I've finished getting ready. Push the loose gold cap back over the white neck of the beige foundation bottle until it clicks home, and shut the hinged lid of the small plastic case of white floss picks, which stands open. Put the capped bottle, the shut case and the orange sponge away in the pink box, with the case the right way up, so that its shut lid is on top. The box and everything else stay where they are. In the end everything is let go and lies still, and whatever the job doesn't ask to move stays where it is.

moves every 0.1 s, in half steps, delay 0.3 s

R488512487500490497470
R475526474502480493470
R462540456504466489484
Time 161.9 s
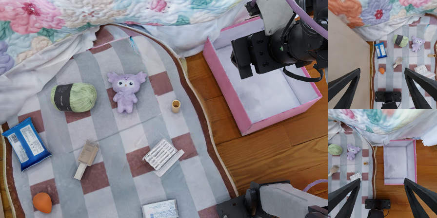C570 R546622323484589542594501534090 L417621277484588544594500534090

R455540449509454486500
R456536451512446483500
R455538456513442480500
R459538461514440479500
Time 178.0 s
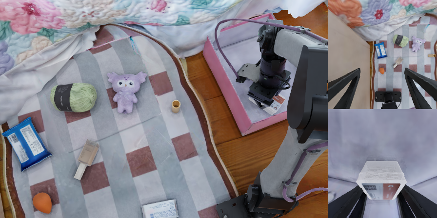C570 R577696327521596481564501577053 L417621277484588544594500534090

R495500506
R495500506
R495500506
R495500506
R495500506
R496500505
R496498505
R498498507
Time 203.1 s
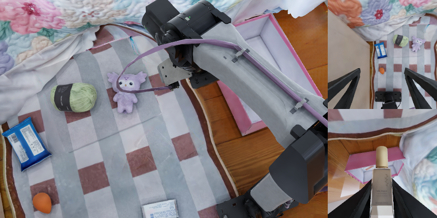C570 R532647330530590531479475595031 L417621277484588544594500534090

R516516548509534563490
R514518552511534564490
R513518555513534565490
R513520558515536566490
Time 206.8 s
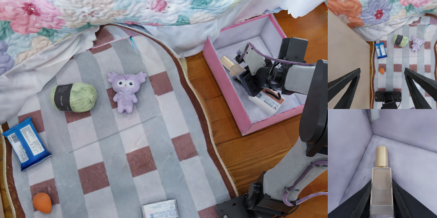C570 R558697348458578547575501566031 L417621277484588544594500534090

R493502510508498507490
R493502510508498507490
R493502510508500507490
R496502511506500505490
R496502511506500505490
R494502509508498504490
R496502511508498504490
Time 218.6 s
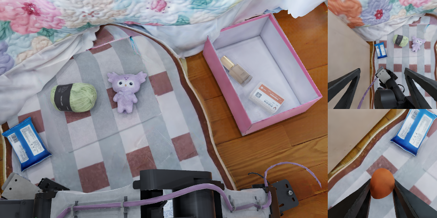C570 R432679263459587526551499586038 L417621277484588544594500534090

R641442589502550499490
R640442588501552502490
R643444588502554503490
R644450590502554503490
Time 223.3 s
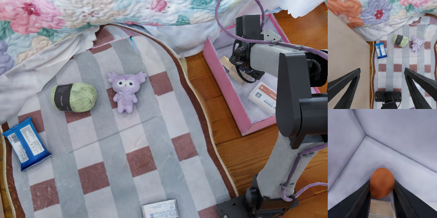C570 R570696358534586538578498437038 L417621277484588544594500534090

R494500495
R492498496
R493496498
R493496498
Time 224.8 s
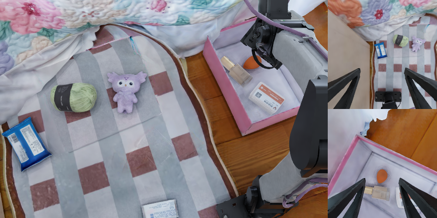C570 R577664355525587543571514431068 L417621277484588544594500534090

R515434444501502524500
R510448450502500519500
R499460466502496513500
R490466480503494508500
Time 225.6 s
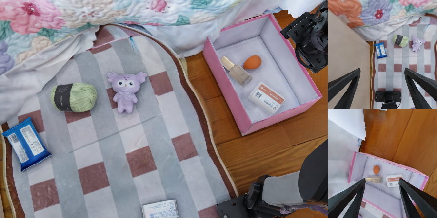C570 R585653344514590540561524425068 L417621277484588544594500534090

R492466496508496501500
R493466498508496501500
R493468498508496501500
R493468498508496501500
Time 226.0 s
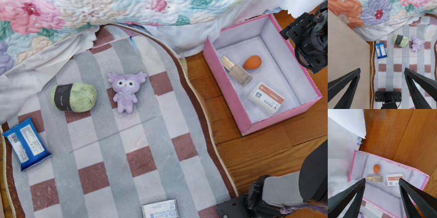C570 R585652344513591540562524425068 L417621277484588544594500534090

R493468498508496501500
R493466498507496500500
R493468498507498500500
R493468498508498501500
R493468498508496501500
R493468498508496501500
R493468498508496501500
R493468498508498501500
R493468498508498501500
R495470496507498500500
R496474498506498501500
R496476498
R496476498506498501500
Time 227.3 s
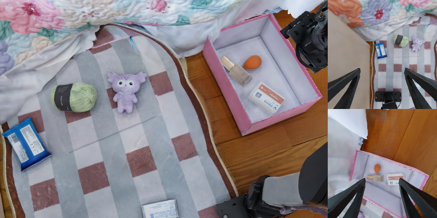C570 R585651344513590541562525426068 L417621277484588544594500534090

done
